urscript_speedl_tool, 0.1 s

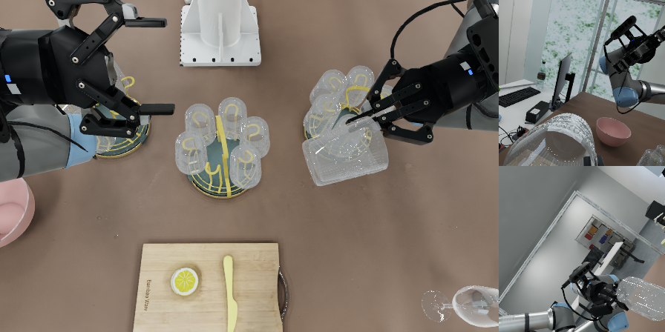R -66 276 235, 100 1 5, 3 82 -57, 87. L 178 380 241, -90 28 -32, -39 -24 89, 7. Camera 815, 6 91 41, 100 -7 0

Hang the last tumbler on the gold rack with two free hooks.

speedl(in_tool([0.000, 0.000, 0.000, 0.00, 0.00, 0.00]), a=5) # right
rq_move(1) # right
speedl(in_tool([0.092, 0.070, 0.109, -0.27, 0.25, 0.30]), a=5) # left
rq_move(255) # left
